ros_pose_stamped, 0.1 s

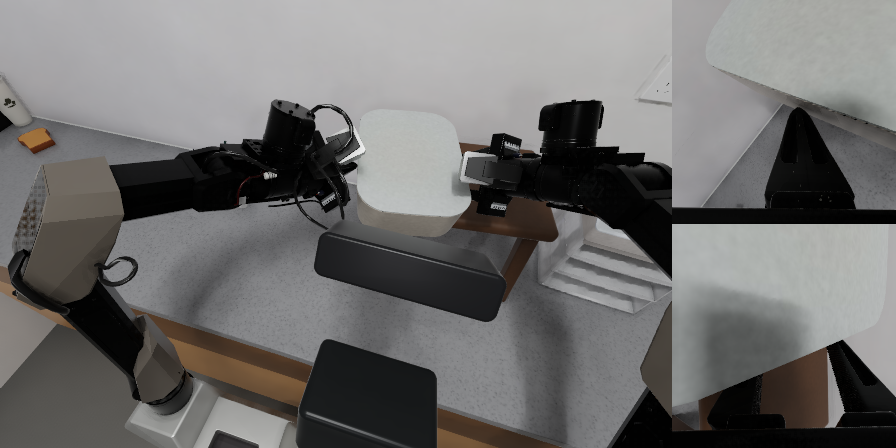R 425 -88 342, 50 67 -55, 70 6 71, 53. L 376 101 348, 79 -45 -41, -61 -62 -49, 0. Camera -46 -6 733, 59 19 -78, 30 -95 0
right_pose: {position: {x: 0.4250, y: -0.0883, z: 0.3416}, orientation: {x: 0.496, y: 0.729, z: 0.471, w: 0.021}}
right_gripper: {position: 0.0526}
left_pose: {position: {x: 0.3763, y: 0.1005, z: 0.3478}, orientation: {x: -0.717, y: 0.434, z: -0.544, w: 0.015}}
left_gripper: {position: 0.0000}

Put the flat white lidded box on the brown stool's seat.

right_pose: {position: {x: 0.4336, y: -0.1163, z: 0.3364}, orientation: {x: 0.497, y: 0.730, z: 0.470, w: 0.011}}
right_gripper: {position: 0.0517}
left_pose: {position: {x: 0.3956, y: 0.0572, z: 0.3434}, orientation: {x: -0.696, y: 0.448, z: -0.561, w: 0.002}}
